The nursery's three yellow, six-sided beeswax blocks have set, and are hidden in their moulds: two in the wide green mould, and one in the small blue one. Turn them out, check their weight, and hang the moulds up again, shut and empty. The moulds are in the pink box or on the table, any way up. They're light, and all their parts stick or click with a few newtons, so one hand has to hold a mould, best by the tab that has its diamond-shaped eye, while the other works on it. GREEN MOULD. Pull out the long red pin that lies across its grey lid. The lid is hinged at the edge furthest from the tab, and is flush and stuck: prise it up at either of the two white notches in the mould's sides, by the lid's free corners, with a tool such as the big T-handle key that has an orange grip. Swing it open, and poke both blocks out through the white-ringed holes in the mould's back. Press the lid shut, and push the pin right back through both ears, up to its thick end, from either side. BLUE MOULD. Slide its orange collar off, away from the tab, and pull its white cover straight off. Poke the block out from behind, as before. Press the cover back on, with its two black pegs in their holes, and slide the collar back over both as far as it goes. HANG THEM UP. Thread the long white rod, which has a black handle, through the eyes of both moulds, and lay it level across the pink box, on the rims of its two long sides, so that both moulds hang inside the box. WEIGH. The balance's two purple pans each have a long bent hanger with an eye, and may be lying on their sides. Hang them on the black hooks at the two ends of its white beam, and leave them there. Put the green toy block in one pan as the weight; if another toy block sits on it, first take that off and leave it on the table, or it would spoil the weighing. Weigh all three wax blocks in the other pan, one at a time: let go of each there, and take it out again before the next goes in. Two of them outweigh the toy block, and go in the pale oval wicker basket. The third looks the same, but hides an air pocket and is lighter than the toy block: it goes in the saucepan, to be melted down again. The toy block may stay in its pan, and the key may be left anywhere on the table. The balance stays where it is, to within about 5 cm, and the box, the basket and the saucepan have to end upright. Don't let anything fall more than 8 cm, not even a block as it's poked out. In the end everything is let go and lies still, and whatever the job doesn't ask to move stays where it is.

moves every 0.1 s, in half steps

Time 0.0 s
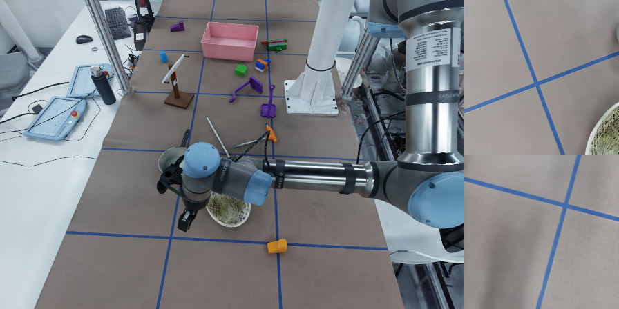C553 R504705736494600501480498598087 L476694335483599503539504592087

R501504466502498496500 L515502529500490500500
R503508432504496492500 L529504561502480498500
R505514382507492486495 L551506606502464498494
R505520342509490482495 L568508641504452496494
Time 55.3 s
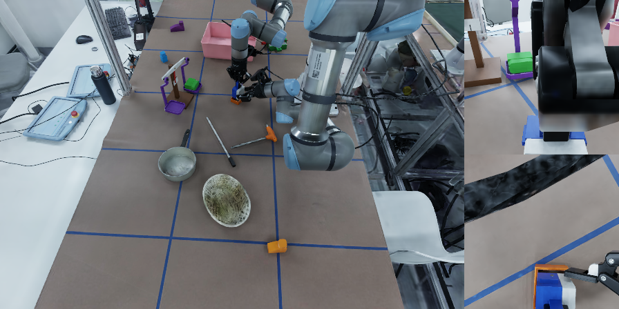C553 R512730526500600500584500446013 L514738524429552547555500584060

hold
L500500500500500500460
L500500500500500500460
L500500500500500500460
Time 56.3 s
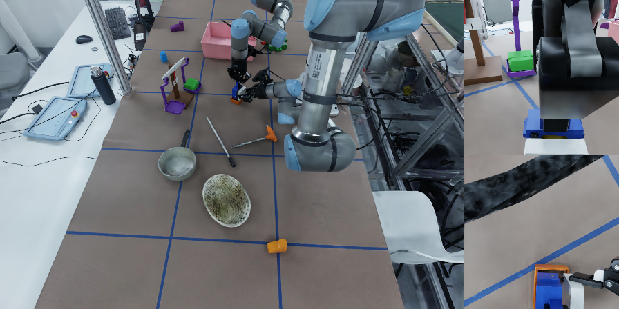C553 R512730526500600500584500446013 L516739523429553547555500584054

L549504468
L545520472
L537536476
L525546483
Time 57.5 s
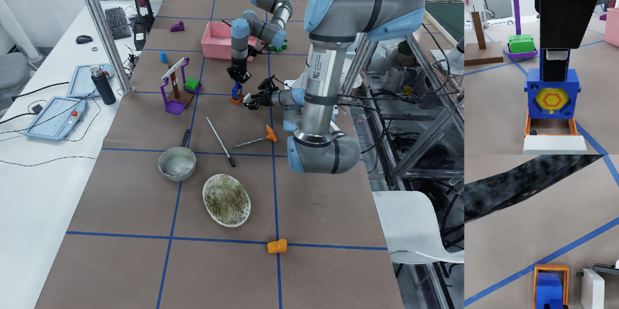C553 R512730526500600500584500446013 L523746518429553547555499584066

hold
L496496500
L498496500
hold
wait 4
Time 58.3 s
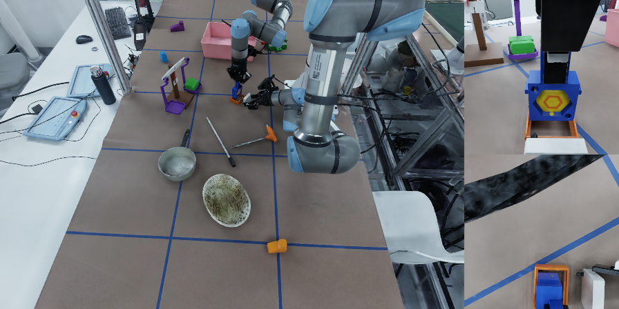C553 R512730526500600500584500446013 L523746518429553547555499584066

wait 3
R500474502500498500490 L521488485
R500448502498496500490 L541472470
R495450524492460508490 L553468432498482494494
R492462542487424515490 L556466397498466490494
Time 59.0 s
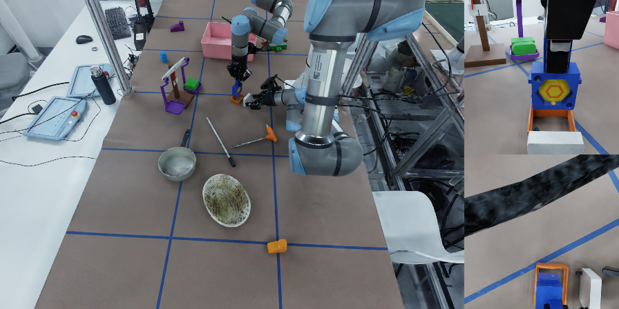C553 R512727527500600500585500447013 L525744516429553546554499584066

R489484565481390521490 L554472356497444482486
R486504581477368525490 L550476324499426478486
R484514587475354529490 L547478302499414476483
R484520591475348529490 L545478288499406476484
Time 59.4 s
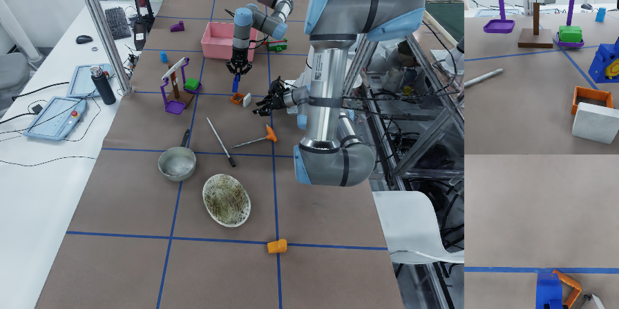C553 R510726536493599488600507499013 L533741496424561524528496596052

R486522593473346531490 L544478280497402476483
R488522593473344531490 L546476272497400474484
R488522595473344531490 L543478282497404476486
R488522595473344531490 L539478298497412478487
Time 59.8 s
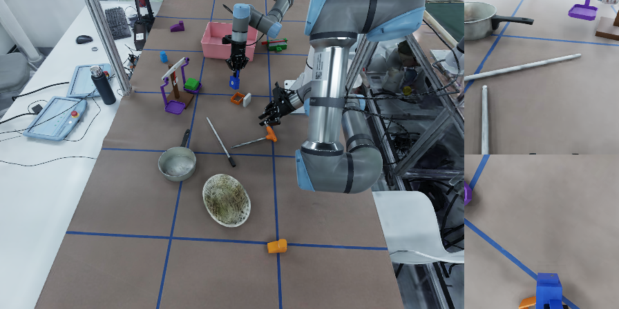C553 R509729547494596472579522558013 L538739472428569495489496599036

R488524597473344531490 L530482351497436486493
R488526599473344531490 L518488403498458492494
R490526599473344531490 L510492444498476496500
R490526599473344531490 L503496472500488498500
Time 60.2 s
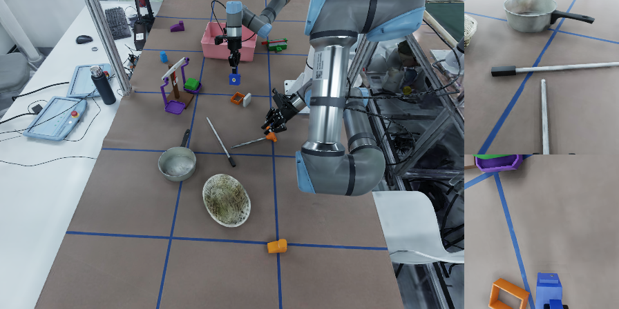C553 R507731556503593462533535588013 L541738458434572480469498595030

R490526593473352529490 L501498486
R492524586475362527490 L500498492
R493518564481400519490 L500500496
R496510544487434513490
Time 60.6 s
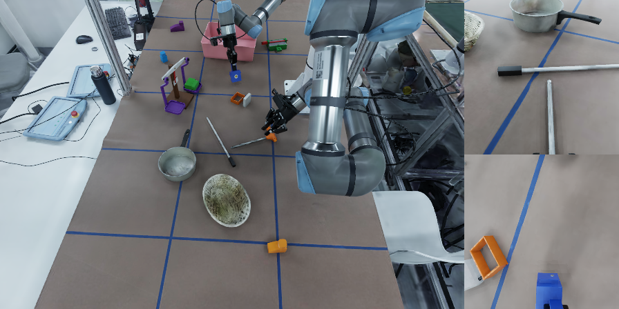C553 R506735568517589458469545584013 L541737457435573479466498594030

R497506526492464506490
R499502514496482502490
R498502508498492500490
R498500504
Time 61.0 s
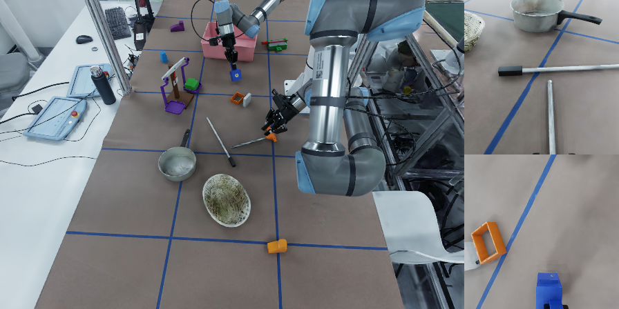C553 R506735570521589458459546579013 L541737456435573478466498594030

hold
hold
hold
hold
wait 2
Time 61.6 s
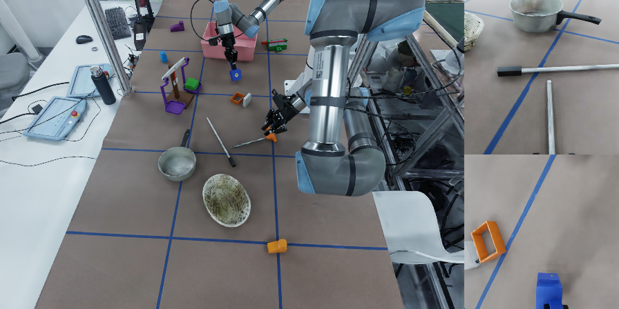C553 R506735570521588458459547578013 L541737457435573479467498594030

hold
hold
L486514497
L472530491
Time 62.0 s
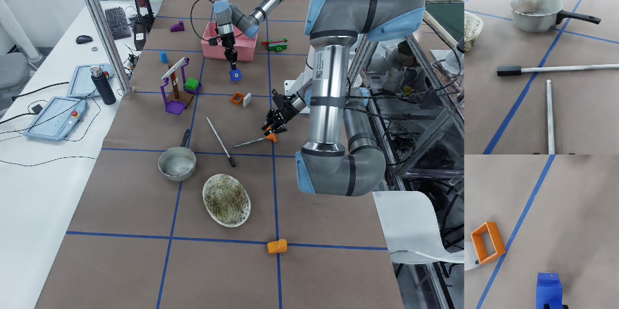C553 R506735570521588458459547579013 L540738457435573479467498594030

L455548486498500500494
L443560482498500500494
L443560480498500500494
L447556482
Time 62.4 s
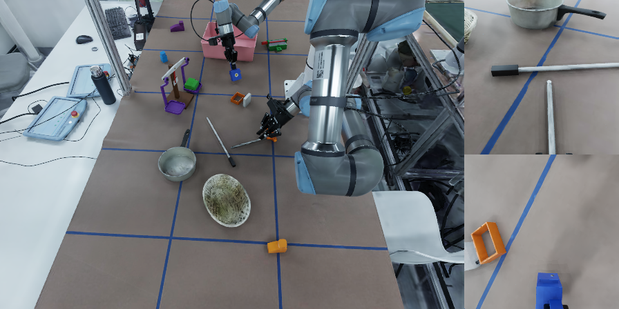C553 R506735570521588458459547579013 L535744455435572478467498594024

L455546486
L463538488
L476526491
L484516495
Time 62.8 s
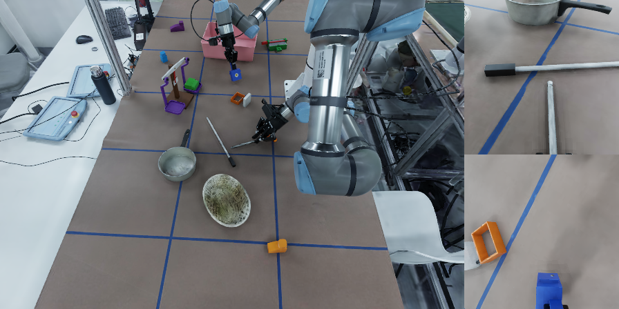C553 R506735570521588458459547578013 L530749454435572478467498594024

L490510496500500500476
L494504498500500500476
L498502498500500500476
hold
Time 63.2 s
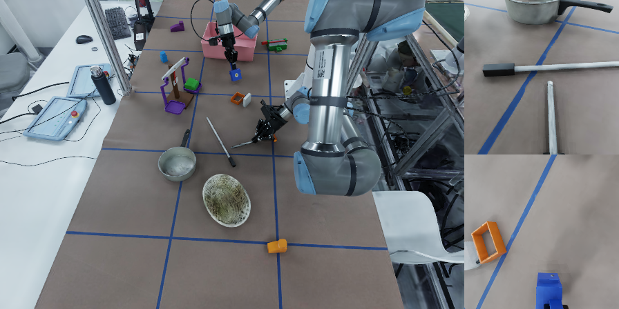C553 R506735570521588458459547578013 L529750453435572478467498594009

L500500498500500498490
L500500498500500498492
L500500498500500500492
L500500498500500500492
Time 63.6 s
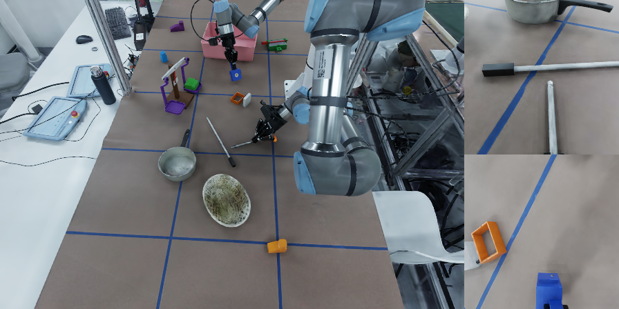C553 R506735570521588458459547578013 L529750453435573478467498594009

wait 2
L508478504
L516456507500502500492
L514442543498520494492
L509436576495536488492
L501436620491560480492
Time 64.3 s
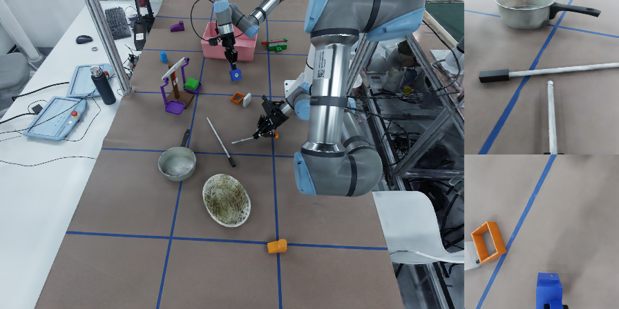C553 R506735570521588458459547578013 L531745456435573480470499596009

L495436654489578472492
L488434679489590468492
L484434693489598466492
L483432699489602466492
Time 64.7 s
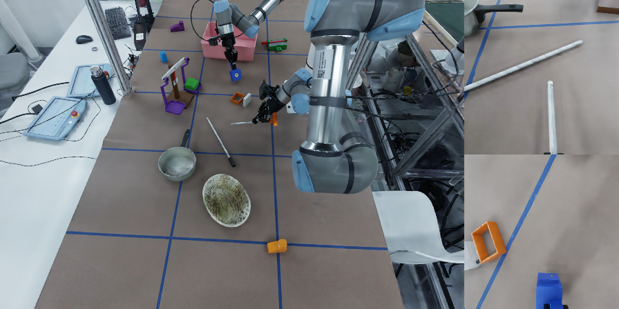C553 R506735570521588458459547578013 L530738473441581496503506600009

L483430703489606466492
L483430705489606466492
L483432705489608466492
L483430703489606466492
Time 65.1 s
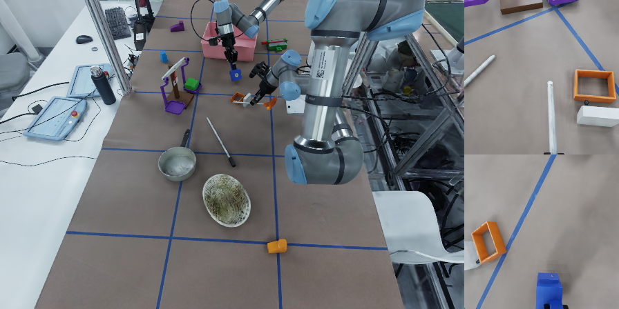C553 R506735570521588458459547578013 L528731497456589514545508589009

L483430703489606466492
L482438691489598470492
L480446679491588472492
L476470649493564480492
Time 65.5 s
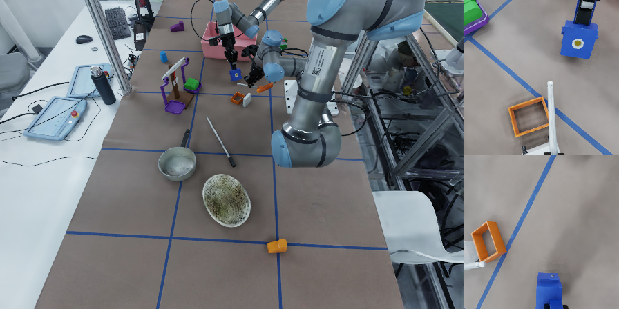C553 R506735570521588458459547578013 L526723523480595524581502558009

L471492621495542488492
L478502583498524492492
L482504551500512496492
L489502528
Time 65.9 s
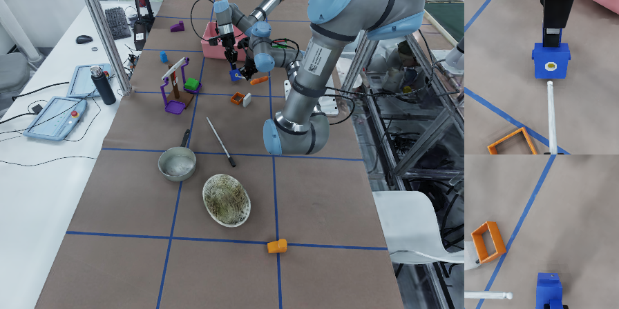C553 R506735570521588458459547578013 L523723534487596525588500547008

L495500516
L496498510
L498498506
L498498504
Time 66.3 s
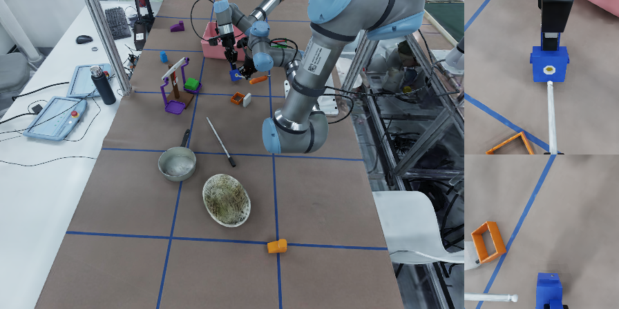C553 R506735570521588458459547578013 L523723536488596525589499546008

L498498504
hold
hold
hold
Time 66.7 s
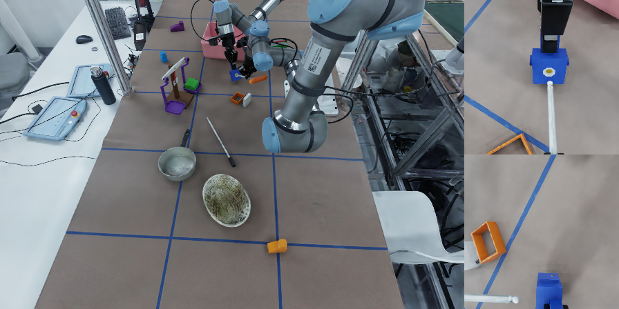C553 R506735570521588458459547578013 L523723536488596526589499546008

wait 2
L496504504
L494510510
L491514516
L489516523
L487516525
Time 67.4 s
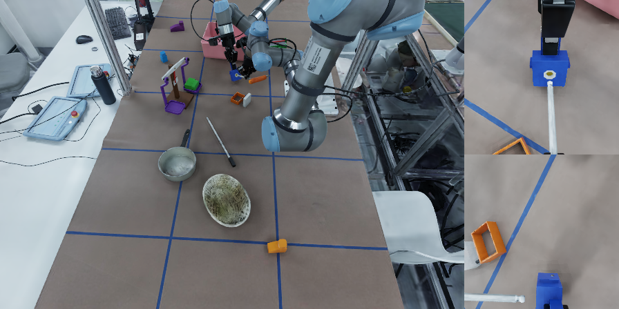C553 R506735570521588458459547578013 L522724538488596525589499546008

L487516527
L485518529
L483520531
L483520533
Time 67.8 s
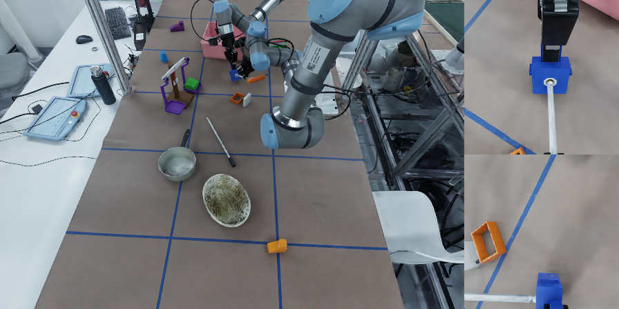C553 R506735570521588458459547578013 L520726541488596525589499546008

L482522535
L482522537
L482522537
L487516529
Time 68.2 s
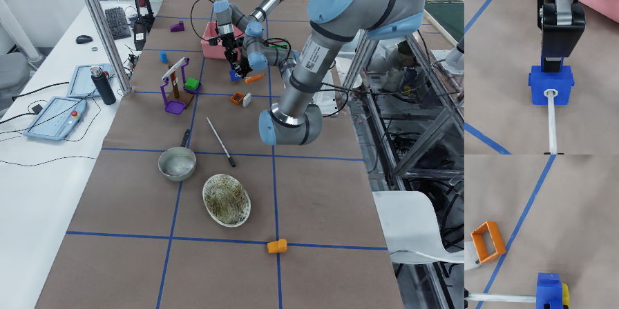C553 R506735570521588458459547579013 L518729545488596525589499546008

L491510518
L494506510
L496502506
L505492488
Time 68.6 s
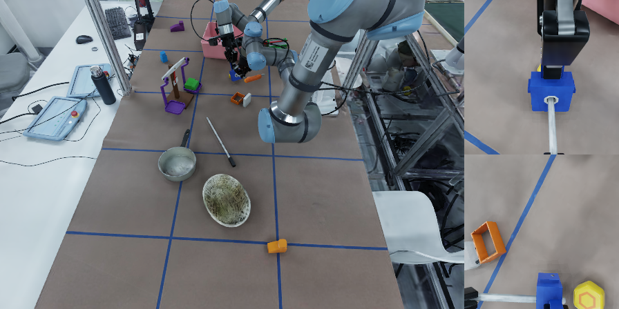C553 R506735570521588458459547579013 L517730547488596525589499546008

L515482473
L524472457
L530468443
L533466436
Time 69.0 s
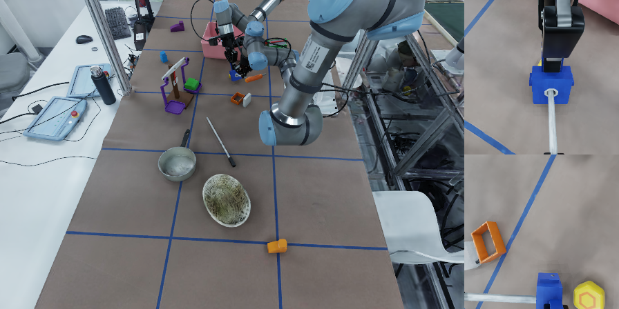C553 R506735570521588458459547578013 L518727544488596526589499546008

L535466436
L528474449
L520482463
L515490477
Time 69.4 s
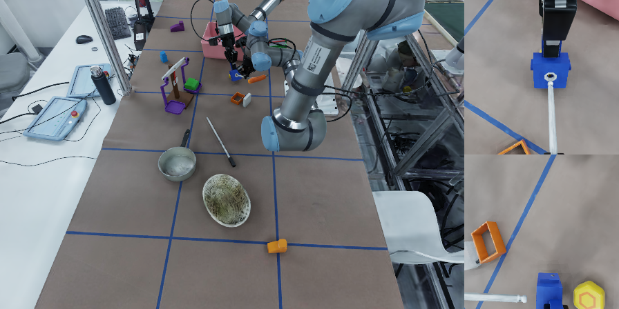C553 R506735570521588458459547578013 L521724538488596526589499546008

L509496486
L508498492
L506500494
L504500496
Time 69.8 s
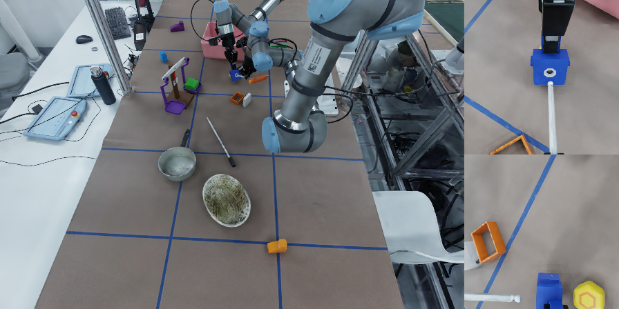C553 R506735570521588458459547578013 L522723536488596526589499546008

hold
hold
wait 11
R500476498502504500490 L497504470506486508492
R502452496502506500490 L495508440513472515492
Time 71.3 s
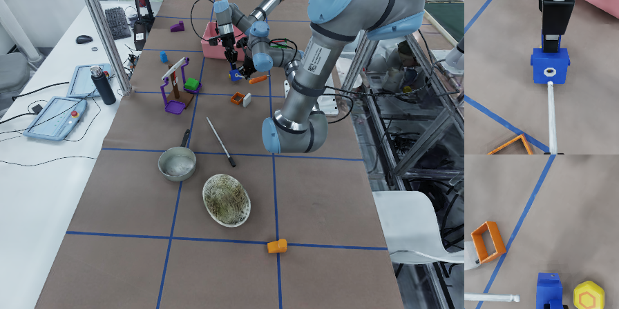C553 R506735570521589458460547579013 L522723536487596526588499547008

R503452474508542494490 L491522394523452527492
R506460452513578485490 L492532360532436537492
R507476432519610479490 L491550338538426542492
R512488417523632475490 L490562326540420544492
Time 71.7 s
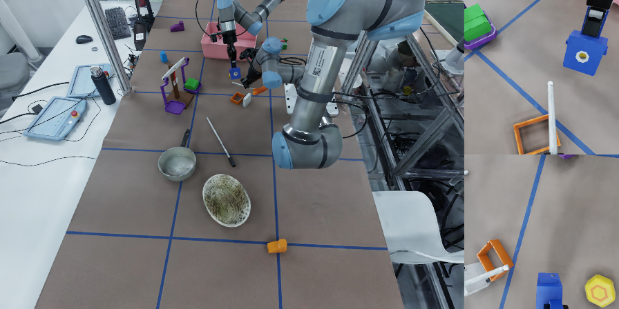C553 R506730567515590458478544587013 L521727524470591530577504564008

R514494409525644473490 L490580328540422542492
R514496405525650473490 L491592330540424542492
R514498405525654473490 L494598356534436535492
R516498405525654473490 L495598380527448529492
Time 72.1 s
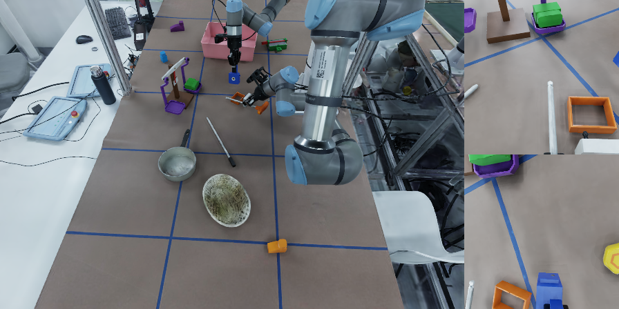C553 R507730555500594465545531584013 L519738502443576530549503587008

R516498405525654473490 L498584418519466519492
R516498405525654473490 L500574450513480511492
R518498405525654473490 L501552472506490506492
R518498405525654473490 L501534484502494504492
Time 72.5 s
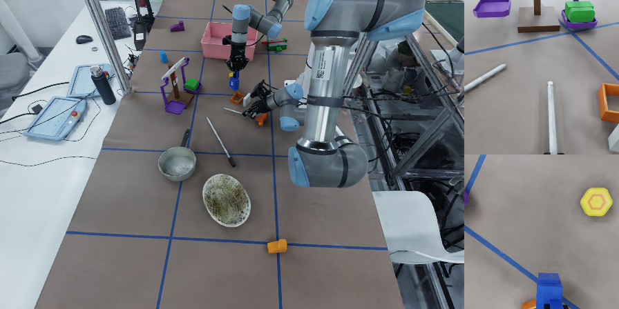C553 R509729544493597478590516541013 L519747494435571528539500592008

R518500405527654471490 L502520492500498502516
R520500405527654471490 L504510496500498500516
R518498411525646473490 L504504498500500500516
R518498417525636475490 L504502500500500500516
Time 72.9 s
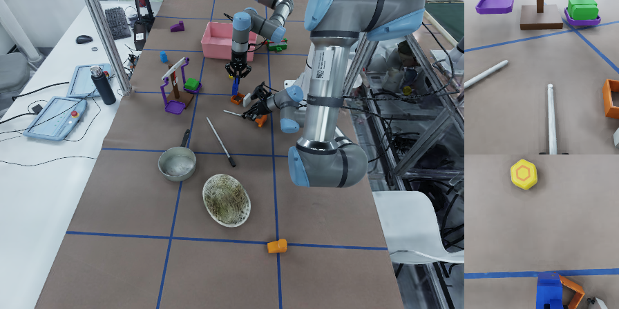C553 R510730533496600493598503480013 L519749494434570527538500592021

R515498439519598483490 L502502500500500500507
R512498459511564487490
R509500476508536494490
R505500486504518496490
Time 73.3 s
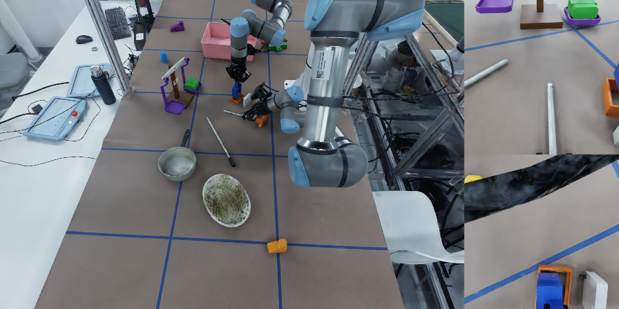C553 R511729527500600500586500449013 L519749494434570527538500592024

R506500492502508498490
R504500494
R504500496
hold
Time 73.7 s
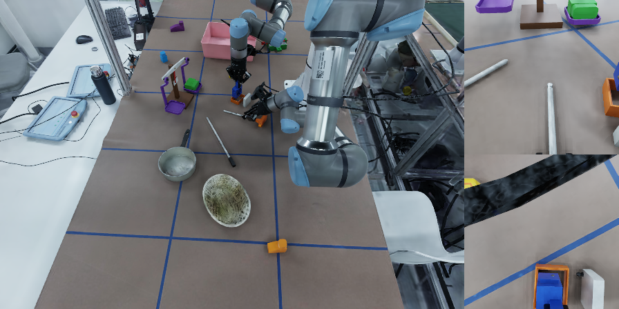C553 R512729526501600501584499446013 L519749494434570527538500592024

hold
hold
hold
hold
hold
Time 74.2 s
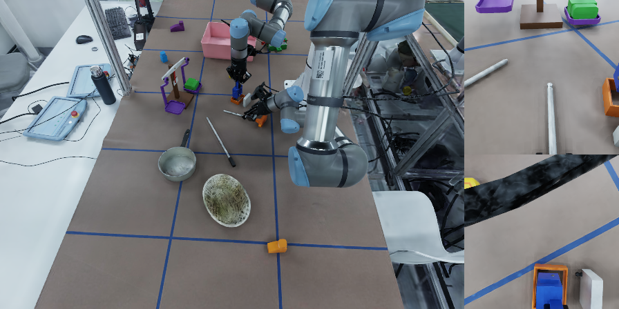C553 R512729526501600501585499447013 L519749494434570527538500592024

L520480499502502502500
L538462498502504504500
L558450544509516516529
L572446587513526527529
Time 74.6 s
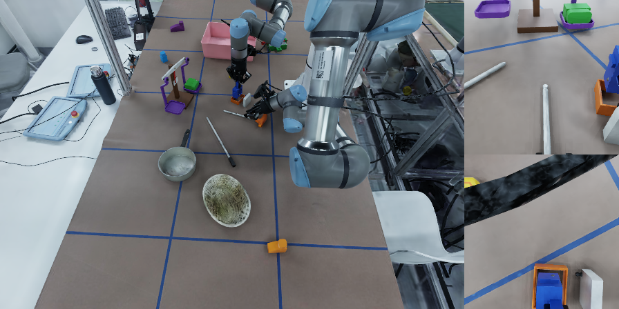C553 R512729526501600501585499447013 L523746495433568530541499591024

L573450613517532533540
L570458625520534537540
L552470596515526527532
L535480563509518520518
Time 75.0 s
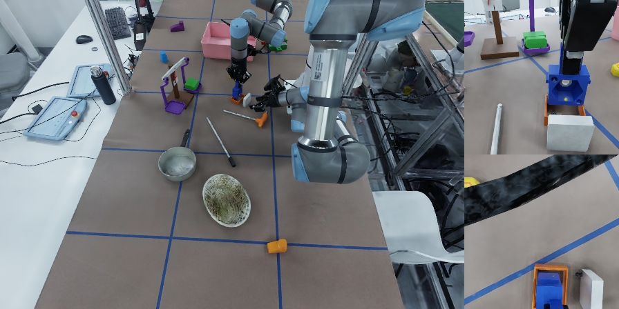C553 R512729526501600501585499447013 L530741508430557543551499586063

L520490535505510512507
L511496516502504506506
L506498508
L504500504
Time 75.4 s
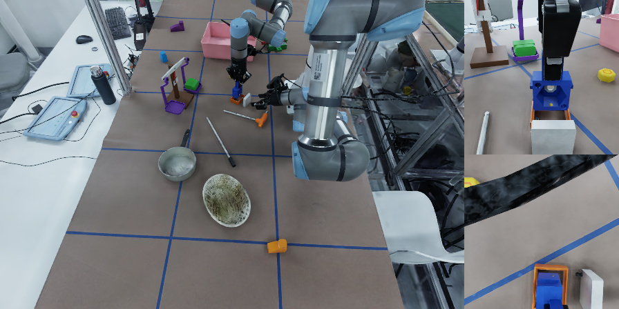C553 R512729526501600501585499447013 L532739512429553547555500584070

hold
hold
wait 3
L480514511
L463528524
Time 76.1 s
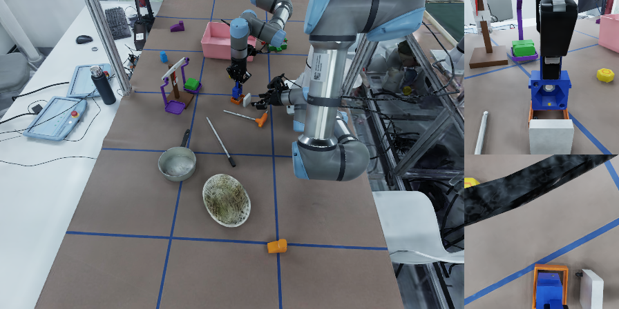C553 R512729526501600501585499447013 L532739512429553547555500584070

L449538530
L441540535
L447536532
L453530528
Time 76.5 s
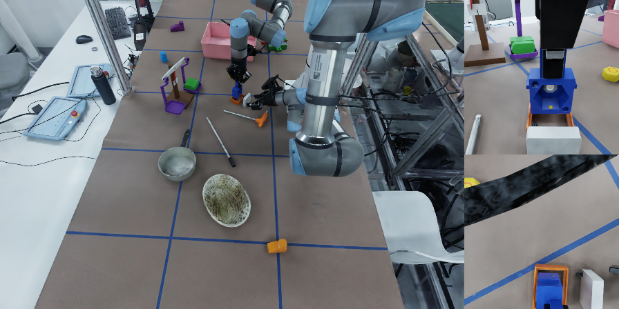C553 R512729526501600501585499447013 L527744516429553546555500584070

L467520519
L479512513
L486506507500500500460
L492504504500500500460
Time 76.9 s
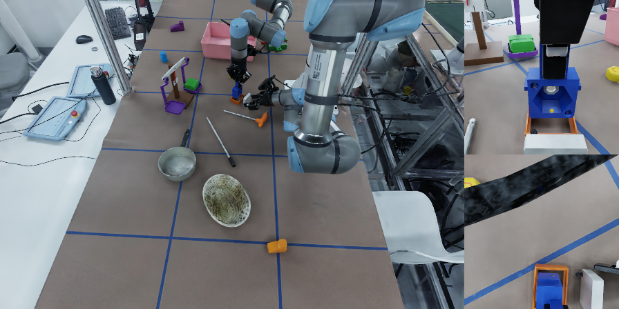C553 R512729526501600501585499447013 L523747518429553546555500584070

L494502502500500500460
L498500500
L500498500500500500460
L502498498500500500460
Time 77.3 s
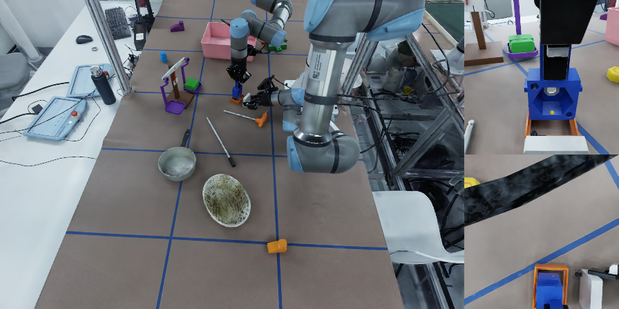C553 R512729526501600501585499447013 L522747519429553546555500584054

L502498498500500500460
L502498498500500500460
L500484500
L498470502
